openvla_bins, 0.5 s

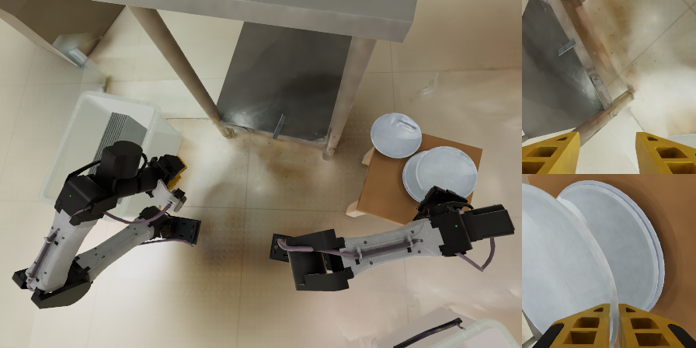R 433 58 700, 39 -32 86, -31 84 45, 3. L -219 -5 749, 56 -17 81, -54 66 52, 36. Camera 1126, -14 -23 -96

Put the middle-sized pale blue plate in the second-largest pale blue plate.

129 128 130 127 127 130 0 128 128 128 128 128 128 98
